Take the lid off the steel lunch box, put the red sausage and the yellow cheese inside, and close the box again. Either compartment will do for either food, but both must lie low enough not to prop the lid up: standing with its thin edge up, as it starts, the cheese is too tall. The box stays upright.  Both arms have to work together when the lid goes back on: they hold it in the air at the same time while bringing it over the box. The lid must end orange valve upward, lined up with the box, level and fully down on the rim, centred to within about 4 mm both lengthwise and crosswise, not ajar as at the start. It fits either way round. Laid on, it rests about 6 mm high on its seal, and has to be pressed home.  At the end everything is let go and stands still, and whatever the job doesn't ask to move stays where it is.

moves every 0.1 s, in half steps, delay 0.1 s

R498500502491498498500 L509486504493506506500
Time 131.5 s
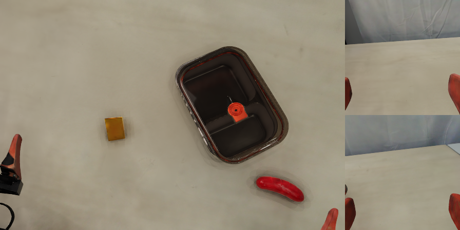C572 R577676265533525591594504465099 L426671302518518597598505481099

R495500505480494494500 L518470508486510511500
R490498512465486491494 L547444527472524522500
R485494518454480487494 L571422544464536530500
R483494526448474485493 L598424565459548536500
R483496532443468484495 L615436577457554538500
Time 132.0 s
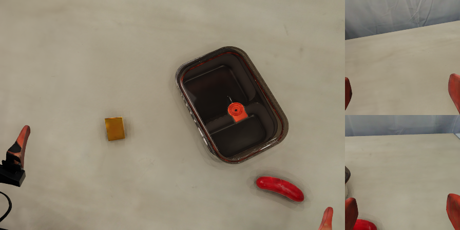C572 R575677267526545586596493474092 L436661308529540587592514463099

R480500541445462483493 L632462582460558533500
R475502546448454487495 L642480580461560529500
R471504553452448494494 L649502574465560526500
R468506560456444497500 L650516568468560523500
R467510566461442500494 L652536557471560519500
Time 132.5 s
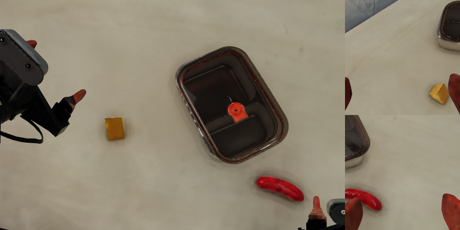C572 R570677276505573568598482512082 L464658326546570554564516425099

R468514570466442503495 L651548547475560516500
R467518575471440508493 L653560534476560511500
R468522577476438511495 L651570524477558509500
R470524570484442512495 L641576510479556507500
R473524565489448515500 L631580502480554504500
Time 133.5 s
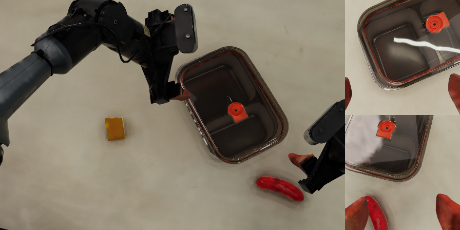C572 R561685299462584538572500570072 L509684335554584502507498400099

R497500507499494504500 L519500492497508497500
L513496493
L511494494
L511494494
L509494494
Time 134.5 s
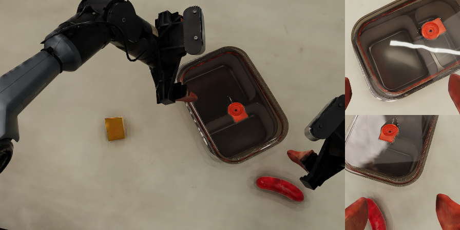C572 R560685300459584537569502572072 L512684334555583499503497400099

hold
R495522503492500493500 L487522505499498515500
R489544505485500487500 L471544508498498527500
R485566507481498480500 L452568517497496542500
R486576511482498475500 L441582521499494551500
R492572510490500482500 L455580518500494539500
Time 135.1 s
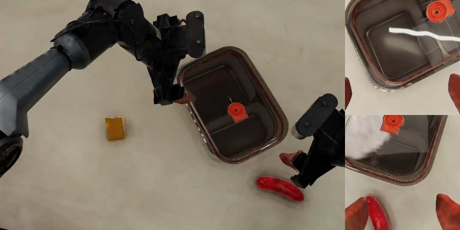C572 R558692300463589528568505573072 L508692335543590498503496400099

R498564509495502489500 L473574510501494522500
R501550504499502494500 L491554504502496510500
R498540498 L498540502
R494522499 L504524501
R490514502 L512514497
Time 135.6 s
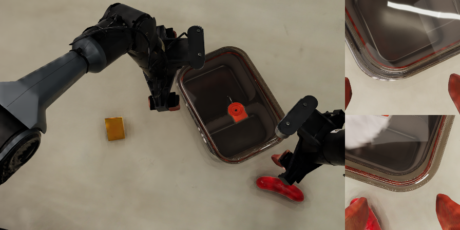C572 R557702302469592525569504573072 L504703336530595497504495400099

R483508506500500498495 L513508495
R478506511500500498495 L514506497
R479504515502500498493 L513504501504498499494
R481502516502502498495 L511502502504498499494
R487500515502502498490 L514500497504498499490
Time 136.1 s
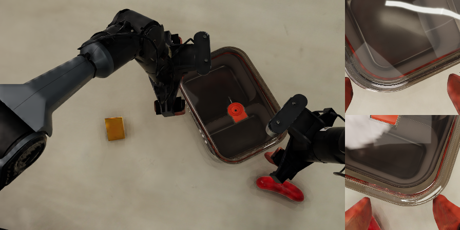C572 R553704304468592524568504573063 L507705334530595497505495400094

R490500512502502498492 L517500492502498500492
R492498510503500497492 L517500492502500500492
R490496510503500497495 L518500488502500500495
R490496510 L518500488
R488496511 L519498486
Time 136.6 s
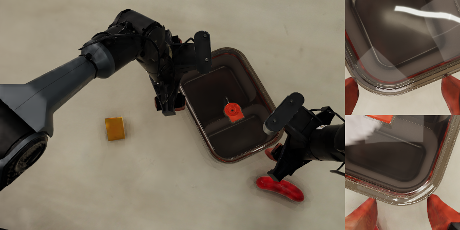C572 R553704304469592523568504573053 L506705335528596498506497400084

R488496511 L519498486
R488496511 L519498486
R490496510 L519498486
R490496508 L521498485
R490496508 L519498486
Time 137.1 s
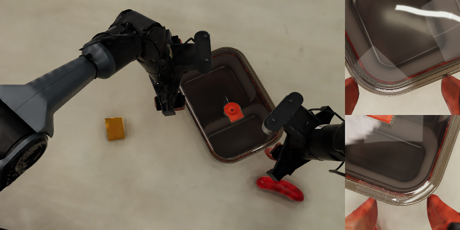C572 R553704304470592523568503573053 L506705335528596499506497400084

R490496508 L519498486
R483466516507502503500 L534474470496506493500
R474438522511502504500 L549450452494512489500
R455430530511500506500 L524444460494512491500
R437426540513500505500 L498444470492510492500
R403444560516498507500 L463456488494506489500
R379460573515496505500 L438472497495504489500
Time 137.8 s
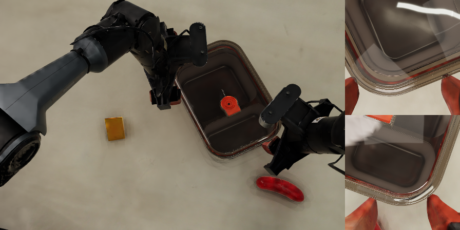C572 R548697307470592524567502574053 L501699338529596499507497400084

R363470577513492505500 L422484501494500491500
R359476578511492506500 L421490503496500491500
R357474578512490508500 L421490503496500491500
R355472577512490508500 L421490503494500491500
R353470575512490510500 L423490503492502492500
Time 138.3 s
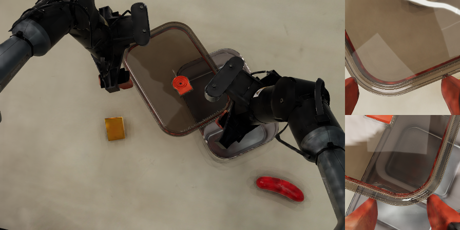C572 R525697319468592521561503579053 L475698345529596501516496401084

R350470574514490509500 L422490501492502492500
R345470569512490510500 L424494500490502490500
R342470565512488510500 L425496502490502490500
R340472564512488510500 L426500500490502490500
R339476560513486512500 L428506499488500490500
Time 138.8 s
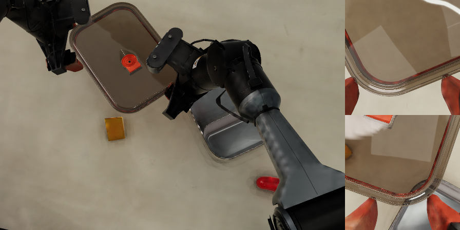C572 R503697331467592519555502584053 L452698353530595504523497403084

R346488554513486512500 L441520501490502490500
R354498546511488514500 L451532502490504490500
R382524532513492514500 L483560487488508490500
R403546523515496513500 L507584476488510490500
R425548514515496513500 L530588469488512490500
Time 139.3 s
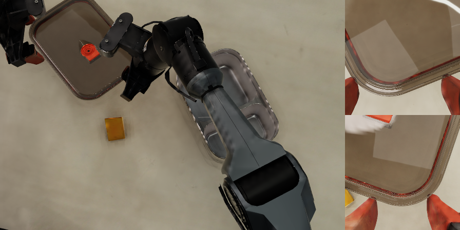C572 R485704340466593516549504587053 L432705359529595505530496405084

R434538514518496515500 L539584465488512490500
R441522511518496515500 L543566462486512491500
R442512508518496515500 L544554458486512491500
R442492508518496515500 L544536458486512491500
R441476509518496515500 L542520458486512491500
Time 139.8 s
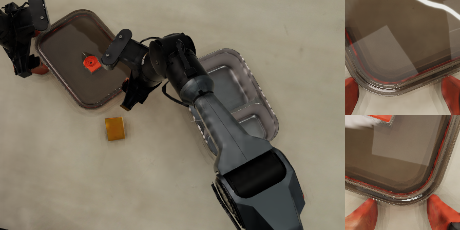C572 R484719340466593515550504587053 L431719359530595506529496404084

R441468509517496513500 L542512458486512491500
R442464508515496513500 L544510456484510491500
R442464508515496513500 L544510456484510491500
R442464506515496513500 L542512456484510491500
R442462506515496513500 L543512454484510491500
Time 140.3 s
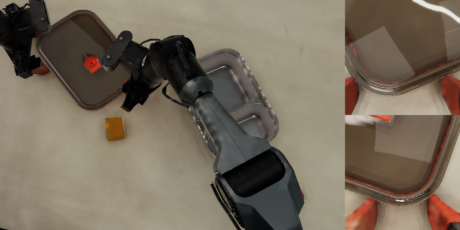C572 R484720340466593515550504587053 L431719360530595506529497404084

R442462506515496513500 L543510454484510491500
R454468506513496512504 L533508464486508493500
R466476503510498508500 L525506472489506494500
R478482501508498507507 L516504480493504495508
R488490501505498503505 L508502488496504499508
R501488496502498502506 L498498492498502498508
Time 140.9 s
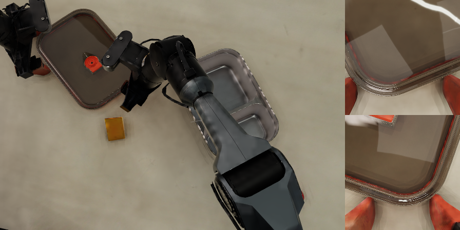C572 R483720340466593515550505586060 L432719360531595506530497405091

R513486493502498500500 L487492497500502500500
R517454494506500501500 L481470498504502501500
R518420496511502504500 L475450499509502502500
R544392496504530507500 L480422500513504485500
R571382495496556511500 L483408498514506468500
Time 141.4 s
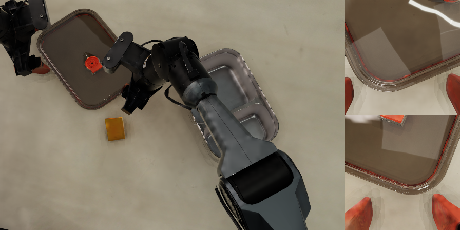C572 R485714337465592515550505586063 L432715360532594509528499404095

R601394486483586514500 L488420501513508458500
R618408478476602513500 L493436506513508454500
R624426469472610514500 L495460505510506469500
R624438461472612514500 L492480502505504485500
R622452451472610514500 L491496496
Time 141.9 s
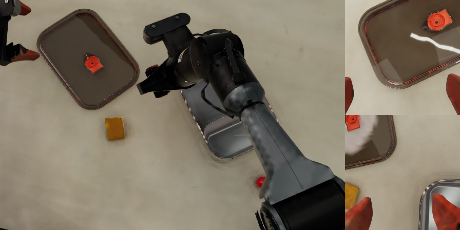C572 R504693331470593522592522532063 L431701362555582515524502403095

R621464443472610512500 L490502494
R617476436472610512500 L490502494
R614484430474612512500 L490502494
R612496422473612510500 L493502495
R609506419473612508500 L493502497
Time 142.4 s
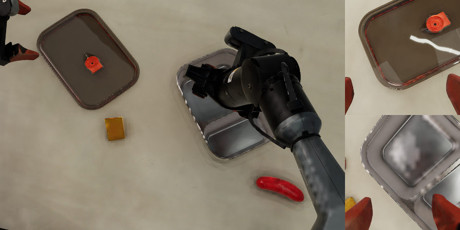C572 R525688318480595522583529453063 L431700362556582515524501403095

R604518414473612506500 L495502497
R601528410471612506500 L498502498
R596540403470610502505
R593550400467610499505
R584552398468604495500
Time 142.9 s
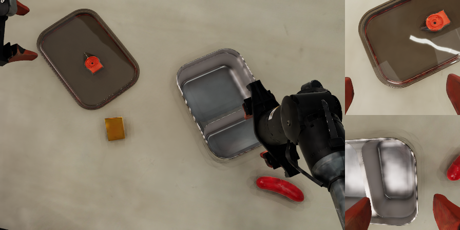C572 R543694302491599513522514404068 L430701361556582515524501403095

R576550399470600492500
R560538417478578493500
R547526434482558492500
R530512461490532494500
R520504477495514495500
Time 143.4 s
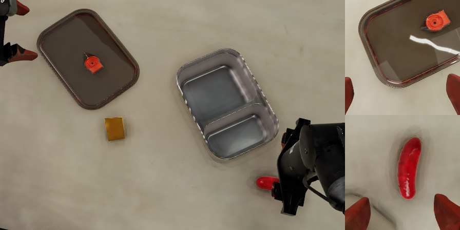C572 R553701289498600500470499405068 L430701361556582515524501403095

R515502484497504497500
R513500485
R513500485
R514500487
R510500490
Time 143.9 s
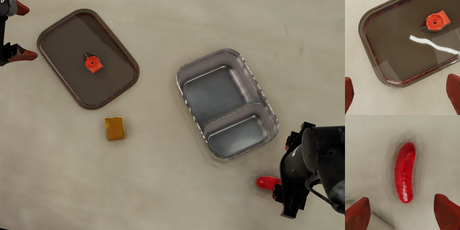C572 R554701288498600500469499405068 L430701361556582515524501403095

R507500492
R503500495
hold
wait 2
R497524503501502504495
R493548504502502508495
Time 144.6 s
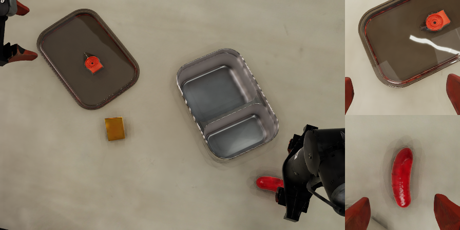C572 R555702286499600498469498405066 L430701361556582515524501403095

R491568506504504509491
R490578510506506511493
R493576508506508511491
R497572505506508509493
R497548507504506507462
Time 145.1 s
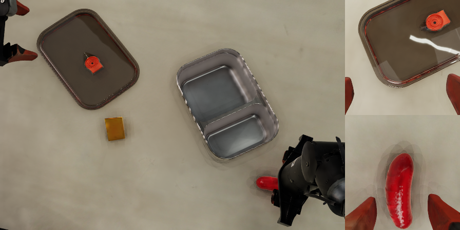C572 R555715286493600501465498406052 L430701361556582515524501403095

R497526507503502503464
R497512507502500502480
R497510505500500502489
R497510503500500502490
R497510503500500502490
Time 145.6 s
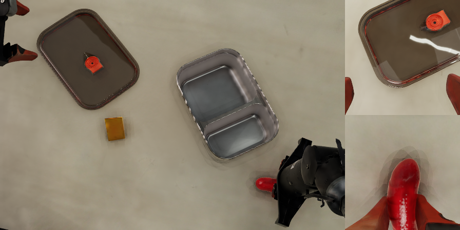C572 R555717286492600502464499407027 L430701361556582515524501403095

R497484503511500502490
R495458505521500502490
R495424507533500501490
R494398511543500501490
R479394535534476499490
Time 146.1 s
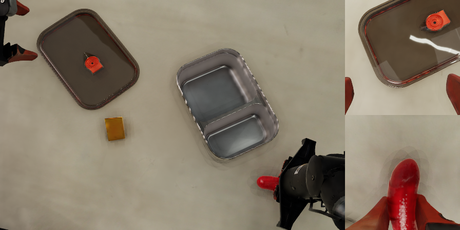C572 R554710286491599513464509407027 L430701361556582515524501403095

R464400559523454495490
R443432584502428489490
R429460597487412486490
R427492590476410485490
R430508575474414485490
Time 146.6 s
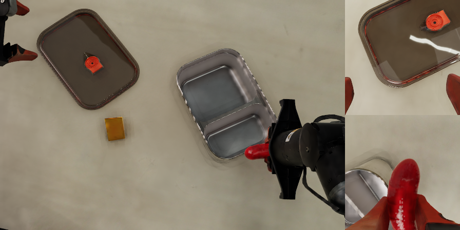C572 R543696303488598514508515401027 L430701361556582515524501403095

R446510551479432488490
R461508535486448493490
R477502517493470495490
R490496510497486497490
R497492505500494498490
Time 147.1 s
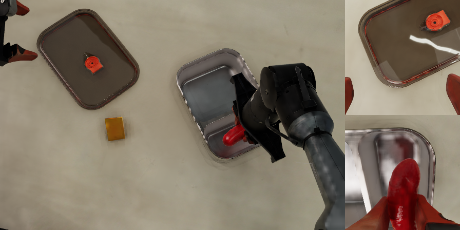C572 R535700310489599500540504408027 L430701361556582515524501403095

R497492505
R497492505
R497492505
R498494502
R498496502
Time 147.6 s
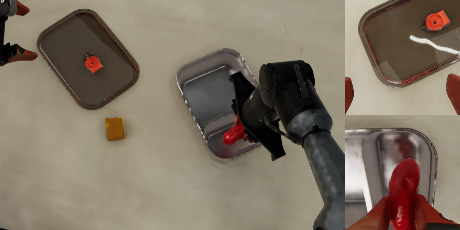C572 R535699310490599499541504409027 L430701361556582515524501403095

hold
hold
hold
hold
R498530500496500499490
R496558501489502496490
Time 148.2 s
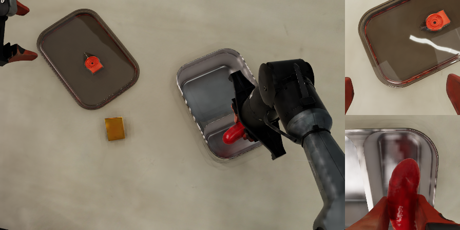C572 R535699310490599499542503409027 L430701361556582515524501403095

R495578503491502498490
R493584506
R493572508
R495564503
R496540499500502500515
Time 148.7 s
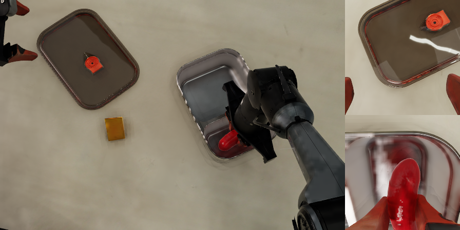C572 R534714311492600494542498409027 L430701361556582515524501403095

R498522498500502500515
R497508497500502502509
R498506498
R499506496
R499506496
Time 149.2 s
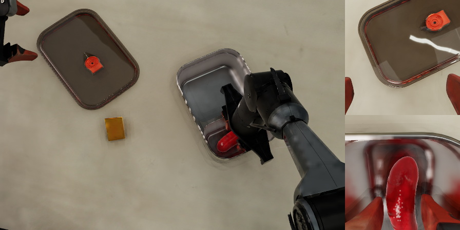C572 R534716311492600494542498409040 L430701361556582515524501403095

R501476496
R502444498
R504412499505500503500
R504388501511500504500
R455400520528482516500
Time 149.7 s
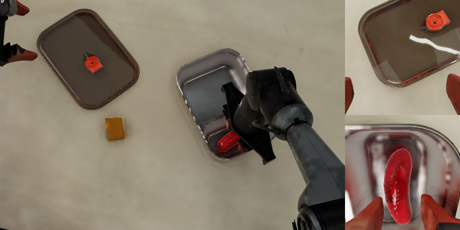C572 R534709310492599495543499410040 L430701361556582515524501403095

R405420535541466528500
R362436544552452534506
R338444547559448536506
R335442542563448535506
R338438537565452533500
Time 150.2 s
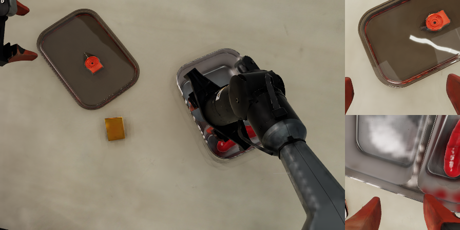C572 R512696316471594518562533428046 L430701361556582515524501403095

R339430531572456529506
R338426527577460526500
R343428520587466514508
R348432517595474506506
R385454507585486494509
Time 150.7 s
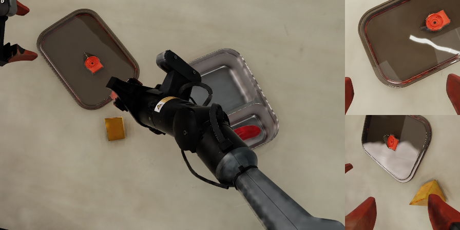C572 R475685319444566550569570484057 L430701361556582514524501403095

R437486501564498482507
R462512494562508466500
R497546478560518438506
R520572459557522416505
R547580445541522407506
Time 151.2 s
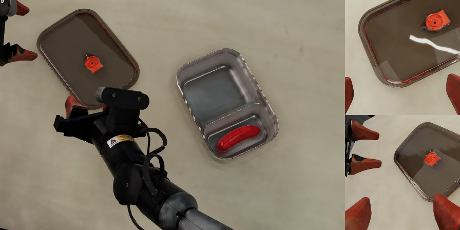C572 R464688316456551574583555511067 L430701361556582514524501403095

R565574443531522409500
R564550455519518428500
R554530468513514446500
R533512485508508470500
R518502496505504487500
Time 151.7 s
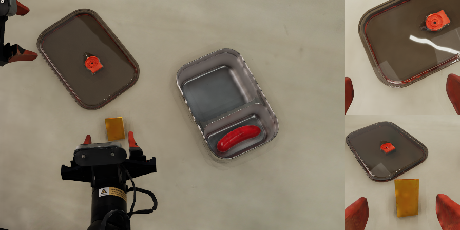C572 R474702305492550586600502508072 L430701361556582514524501403095

R509498502503502495500
R507498503
R507498503
R505498503
R505498503
hold
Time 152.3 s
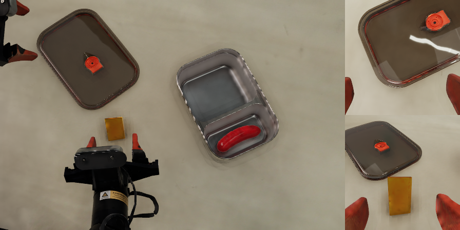C572 R475702305493549587600500508072 L430701361556582514524501403095

hold
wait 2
R496516519
R491534535
R486546550500500502492
R483550553501498504492
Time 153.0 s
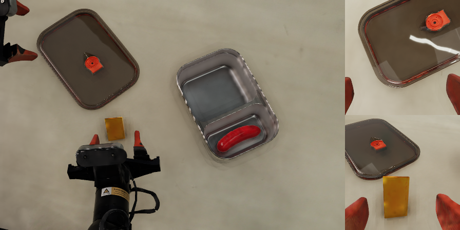C572 R475706308495549587600497508070 L430701361556582514524501403095

R482550551499496506491
R484548547499496506494
R484528532497498507460
R485510518499500506461
R487498507500500508477
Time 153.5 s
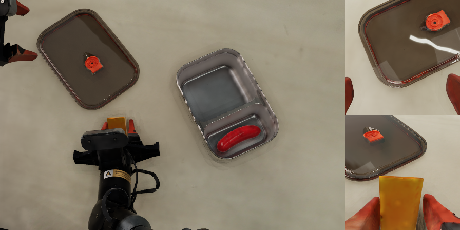C572 R474716317494549587600496509034 L430701361556582514524501403095

R488496503499500506488
R490496502499500506488
R490496502499498506488
R490466502502500510490
R492436502505500513490
